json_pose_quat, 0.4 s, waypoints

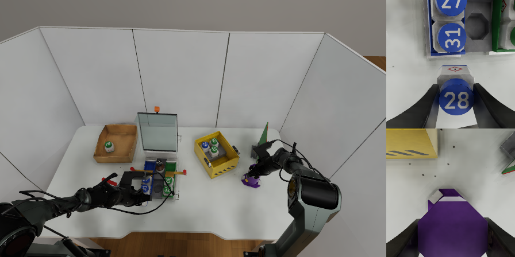R 359 -339 101, 30 16 -94, 45 -89 -1, 57. L 223 164 102, 31 -21 -93, -10 -98 19, 33. Camera -103 -45 923, 65 -1 -76, 1 -100 2
{"right": {"position": [0.359, -0.339, 0.101], "rotation": [0.043, -0.958, -0.228, -0.165], "gripper": 0.057}, "left": {"position": [0.223, 0.164, 0.102], "rotation": [0.101, 0.981, -0.033, 0.164], "gripper": 0.033}}

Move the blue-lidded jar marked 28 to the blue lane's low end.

{"right": {"rotation": [0.043, -0.959, -0.226, -0.166], "gripper": 0.016}, "left": {"position": [0.229, 0.161, 0.092], "rotation": [0.106, 0.980, -0.031, 0.168], "gripper": 0.000}}
